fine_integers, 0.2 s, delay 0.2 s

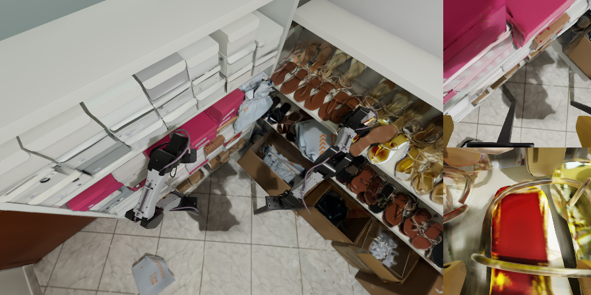R 429 -745 394, 40 -78 -48, -89 -47 1, 85. L 200 253 481, 48 2 -88, 0 -100 -2, 94. Camera -121 64 1276, 41 0 -91, -1 -100 0
42885,-74478,39396,19923,-11955,11701,8456,20017,25342,48050,-30269,56,-7684,9400

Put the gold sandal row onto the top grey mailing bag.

42500,-74331,39637,19940,-11961,11653,8400,20020,25342,48059,-30268,54,-7690,9400
